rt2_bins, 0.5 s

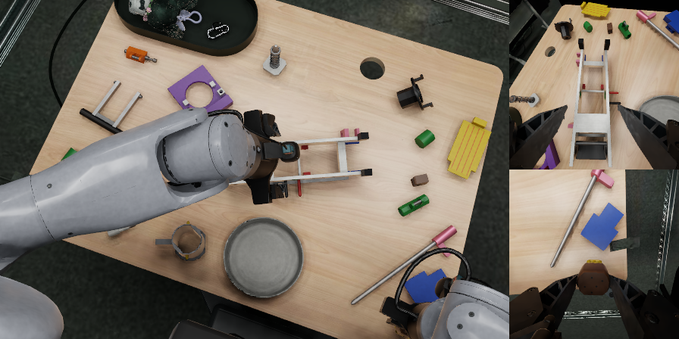R 176 -215 58, 2 -1 -100, -12 -99 1, 45. L 356 76 105, 37 -31 -88, -88 -42 -22, 78. Camera 93 23 937, 27 9 -96, 33 -95 0

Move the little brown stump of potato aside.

0 128 128 128 128 128 128 255 133 123 119 130 128 124 0
